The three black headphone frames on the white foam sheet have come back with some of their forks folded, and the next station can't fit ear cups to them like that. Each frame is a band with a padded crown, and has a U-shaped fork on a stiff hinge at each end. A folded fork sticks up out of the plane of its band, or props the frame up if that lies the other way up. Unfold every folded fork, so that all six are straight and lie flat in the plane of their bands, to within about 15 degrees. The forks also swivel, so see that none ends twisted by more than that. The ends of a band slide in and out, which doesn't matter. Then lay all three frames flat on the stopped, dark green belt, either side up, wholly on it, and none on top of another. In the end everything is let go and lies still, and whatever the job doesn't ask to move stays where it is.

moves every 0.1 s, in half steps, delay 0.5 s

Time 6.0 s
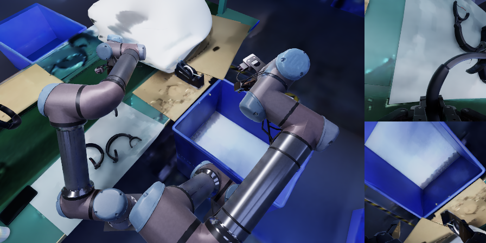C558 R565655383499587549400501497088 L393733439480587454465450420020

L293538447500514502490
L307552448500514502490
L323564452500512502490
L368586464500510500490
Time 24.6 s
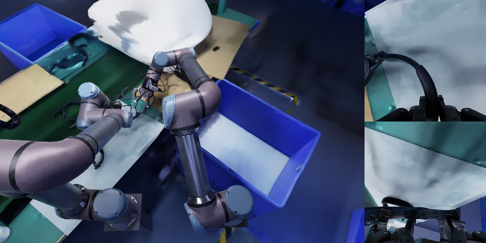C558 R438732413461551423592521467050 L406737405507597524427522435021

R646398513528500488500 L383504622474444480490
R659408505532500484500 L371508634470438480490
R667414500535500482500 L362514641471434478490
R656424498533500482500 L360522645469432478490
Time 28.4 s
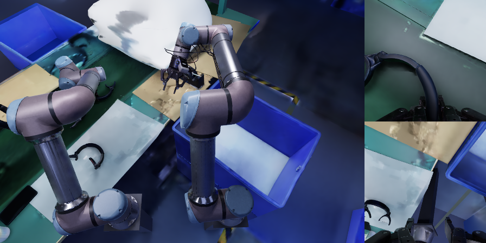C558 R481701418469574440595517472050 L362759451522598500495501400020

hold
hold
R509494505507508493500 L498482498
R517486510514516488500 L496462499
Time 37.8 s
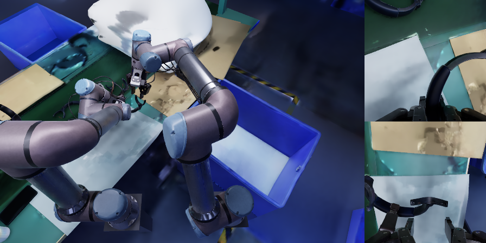C558 R440706416479595477582505444050 L413737420524592532579462548021

R516542514472496496500
R518524518463496507500
R517512522457496519500
R515508520452498526500
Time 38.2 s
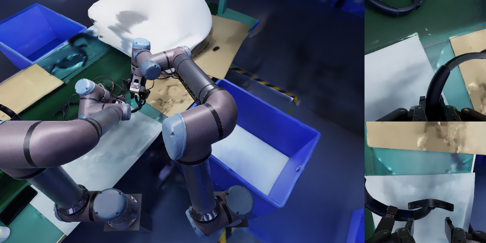C558 R438715414478595478582506443050 L413737420524592532579462548021

R514504518451500532500
R514504516449502534500
R512504516449502534500
R512504516449502534500
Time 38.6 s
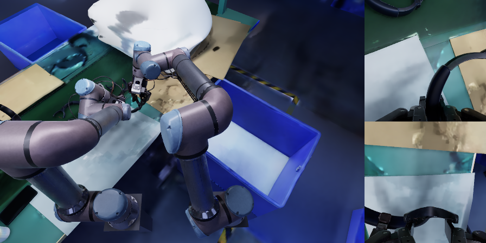C558 R439721415479593469582500443050 L413737420524592532579462548021

R510506515449502534500
R510510515458502529500
R512514516467502524500
R508512513480500515500
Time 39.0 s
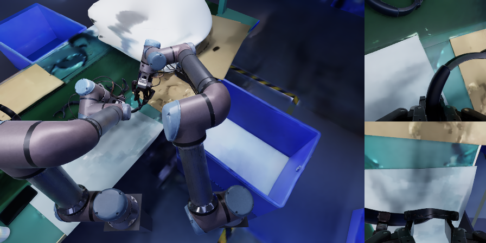C558 R440722417469581451583498444050 L413737420524592532579462548021

R507510509489500509500
R505506505493500505500
R504504503
R504502503
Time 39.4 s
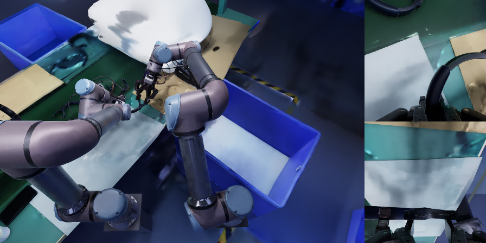C558 R441723418459565436583498444050 L413737420524592532579462548021

hold
hold
hold
hold
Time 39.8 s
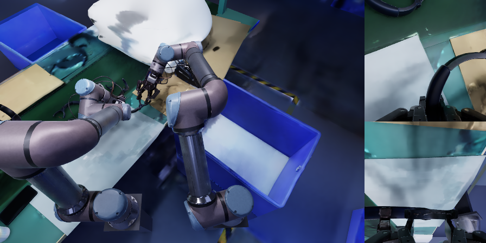C558 R442724420455558432583498444050 L413737420524592532579462548021

hold
hold
hold
R500482502
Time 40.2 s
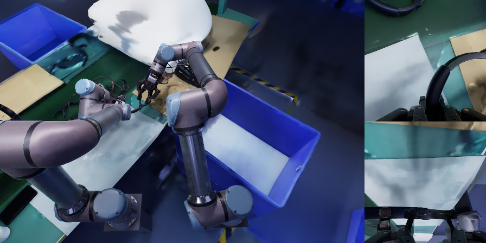C558 R442724420455557432583498444050 L413737420524592532579462548021

R501464504
R501428508
R502398514
R472400531511520489500
R442410545521540477500
R412430559533558466500
R388444568540572459500
R377454575544580455500
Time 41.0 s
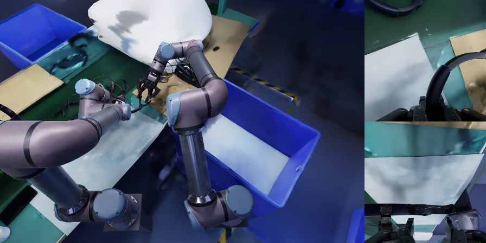C558 R443722420455557431583498444050 L413737420524592532579462548021

R373456576546584454500
R375460572546582458500
R382464569544578459500
R400492551534560470500
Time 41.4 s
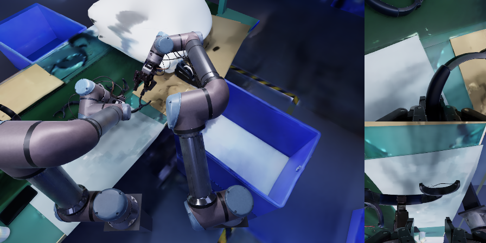C558 R437710426452566442575496434050 L413737420524592532579462548021

R417518535525544479500
R433546519515526490500
R443574507509514495500
R460580499504506497500
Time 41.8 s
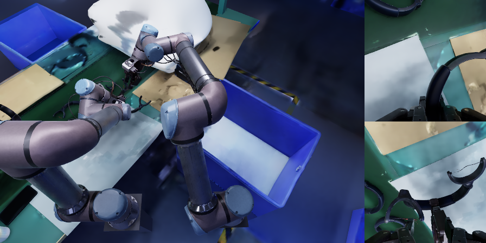C558 R423706435453584472548498412050 L413737420524592532579462548021

R473578494
R506550499508506501500
R538522503516508504500
R563508512527514510500
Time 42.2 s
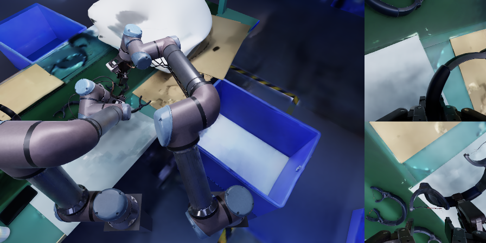C558 R413706440459591491530505405050 L413737420524592532579462548021

R578494520539518513500
R572498520534514521500
R562500516526510530500
R547500510515502538500
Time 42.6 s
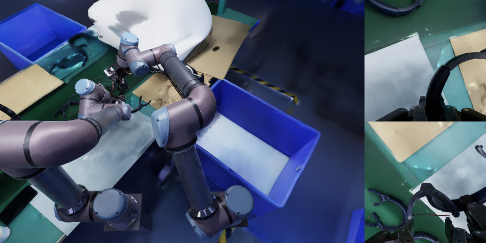C558 R409716440459591495527507404050 L413737420524592532579462548021

R535500507504496547500
R528500504497490552500
R522500503495486554500
R520502503493484556500
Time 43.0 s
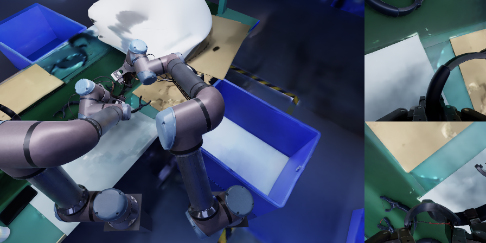C558 R417717442455589509521520404050 L413737420524592532579462548021

R518504502493484556500
R518510504491484555500
R518512504490484557500
R517516506491486549500
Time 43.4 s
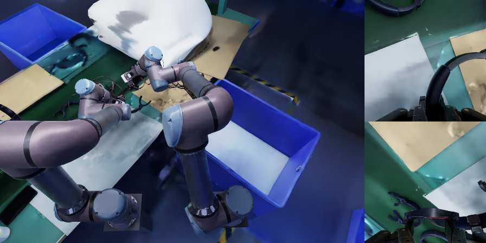C558 R422717444439579512517527405050 L413737420524592532579462548021

R515516506493488541500
R512514504494492527500
R508510503496494518500
R506506501499496510500
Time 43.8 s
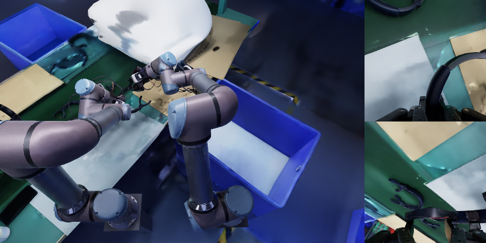C558 R424718444422563505517528405050 L413737420524592532579462548021

R502504500
hold
hold
hold
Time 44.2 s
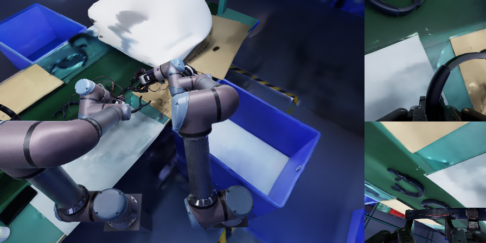C558 R426719445412548499516528405050 L413737420524592532579462548021

hold
hold
hold
R511484495
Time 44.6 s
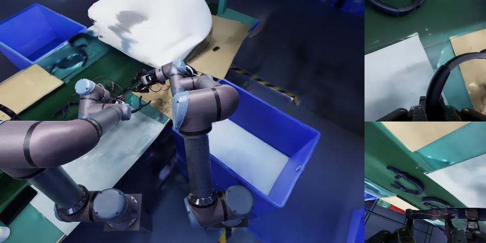C558 R426720445411545498517528406050 L413737420524592532579462548021

R521468493
R546436486 L488500515
R567406483500500498500 L476500529
R604398475499500490500 L452500560
R635396469500500484500 L430502586
R664408465501500474500 L420504621494490501490
R685418462502500468500 L414506646490482501490
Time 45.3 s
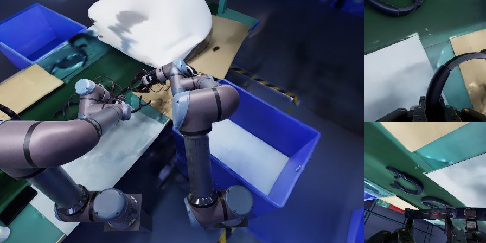C558 R427719445411545497517528405050 L413737420524592532579462548021

R695426459501500464500 L429508670481464504490
R701430458501500462500 L443508686473450505490
R689436460501500464500 L462512697467436508490
R674442462500500466500 L473516702462428509490
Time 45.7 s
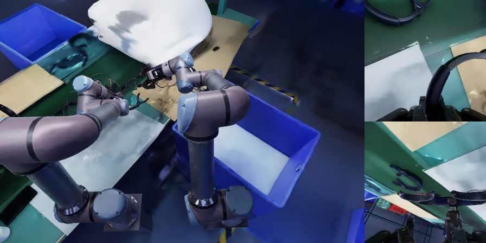C558 R438708443412548497518527405050 L408737426524592532579462548021

R639452470502500472500 L483524706460424509490
R608462476501500478500 L487532706460422509490
R571474485502500486500 L490540696462426509490
R541482491501500492500 L492546686462428509490
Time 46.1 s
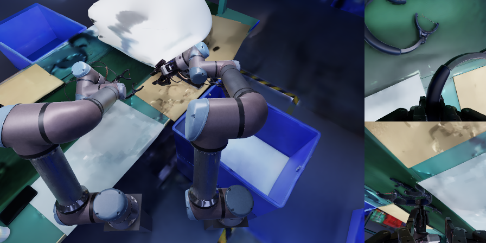C558 R461699438420560498521525405050 L399737446519594529573467560021

R523488495 L493558646471444508490
R510490497 L496568610477456505490
R506492499 L497584568483472504490
R502494500 L499596540490482503490
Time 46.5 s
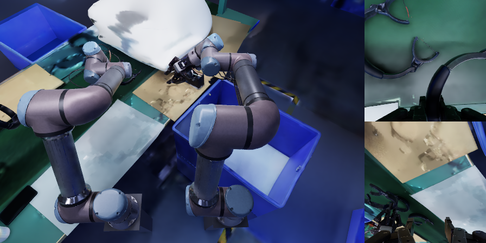C558 R479694435428569498524522405050 L396739471509598518551480584021

R502494500 L499592520494490501490
L501584510
L501560504
L502540502
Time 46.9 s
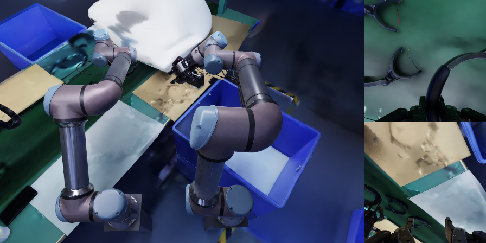C558 R483693434430571497525521405050 L395744489503600507530492595021

L500526498
L500516498
L500512498
L500508498
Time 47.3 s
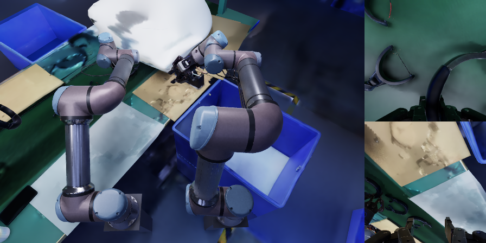C558 R483692434430571498525521405050 L395755494502600503523496597021

L500508498
L500504498
hold
hold
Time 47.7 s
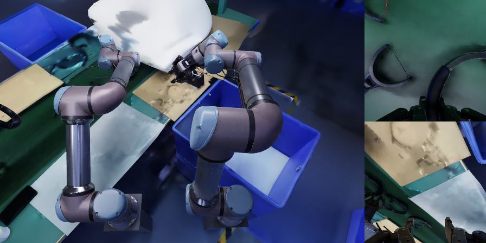C558 R483692434430571498525522406050 L395758495502600503523496597021

hold
hold
L500496500500500500520
L500494500500500500520
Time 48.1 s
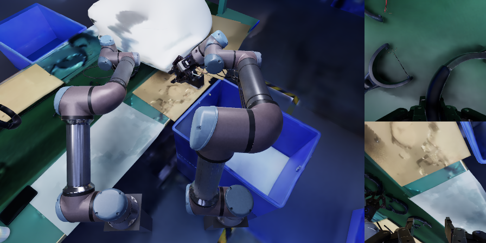C558 R483692434430571498525522406050 L395759495502600503523497597021

L500490500500500500520
L500486500500500500520
L500468500500500500518
L500450502
L505416495
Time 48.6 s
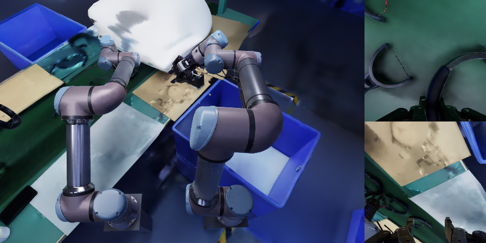C558 R483692434430571498525522406050 L395759495502600503523497597021

L509390489
L528362469
L544344453
L552346444
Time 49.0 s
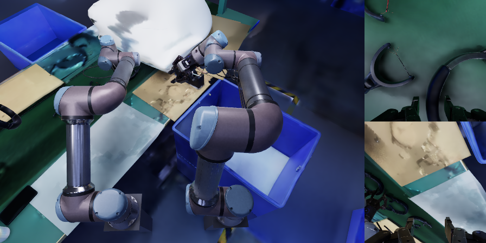C558 R483692434430571498525522406050 L395759494502600502523497597041

L556358439
L547386448
L538410459
L526440473
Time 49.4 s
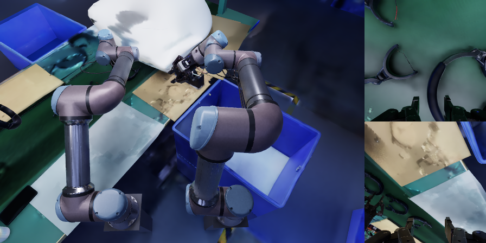C558 R483692434430571498525522406050 L396747493502600502523497597040

L514462484
L507478491
L503488496
L502494498
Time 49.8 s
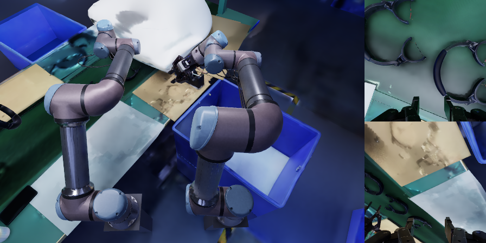C558 R483692434430571498525521406050 L403730486502600502523497597040

hold
hold
hold
hold
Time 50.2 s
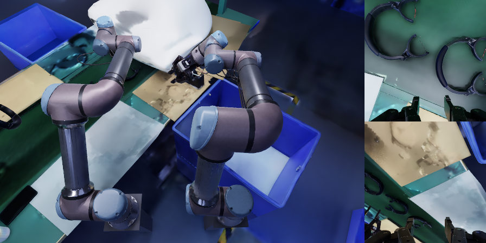C558 R483692434430571498525521406050 L405725483502600502523497597040

hold
hold
hold
hold
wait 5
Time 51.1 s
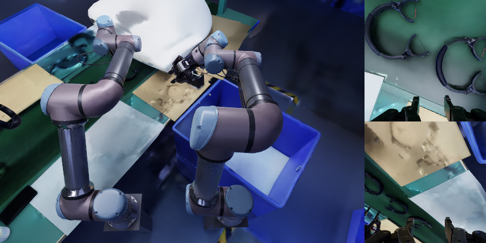C558 R483692434430571498525521405050 L405724483502600503523497597040

hold
hold
hold
hold
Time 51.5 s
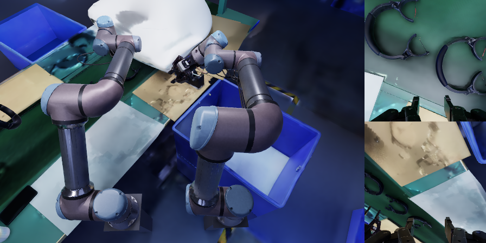C558 R483692434430571498525521405050 L405725483502600503523497597040

hold
hold
hold
hold
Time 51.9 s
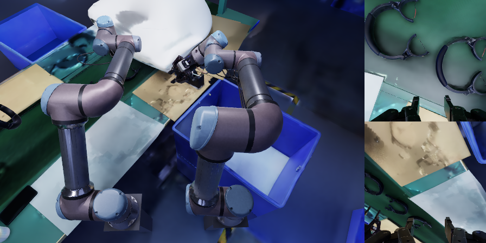C558 R483692434430571498525521405050 L405725483502600503523497597040

hold
hold
hold
hold
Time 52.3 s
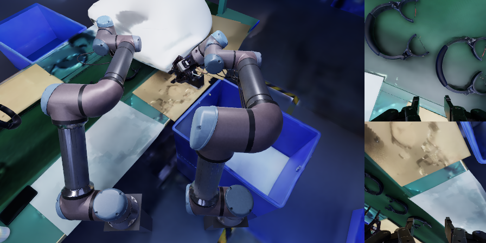C558 R483692434430571498525521405050 L405724483502600503523497597040

done
